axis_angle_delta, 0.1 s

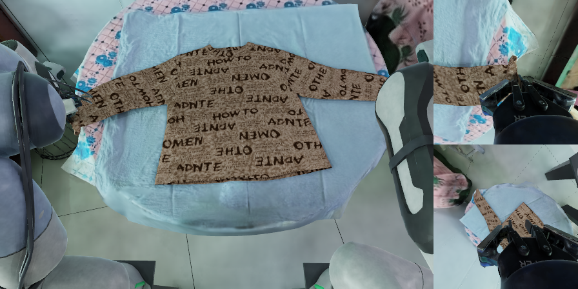R 355 -369 340, 30 -1 -95, -78 57 -25, 42. L 523 546 58, 2 2 -100, -42 91 1, 9. Camera -5 -4 933, 44 4 -90, 2 -100 -4

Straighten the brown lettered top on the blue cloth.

right rotation: 0.31 -0.49 0.81 0.1; gripper: 4.2
left position: 1.2 0.9 -0.8; rotation: -0.16 -0.23 -0.96 2.6; gripper: 0.0
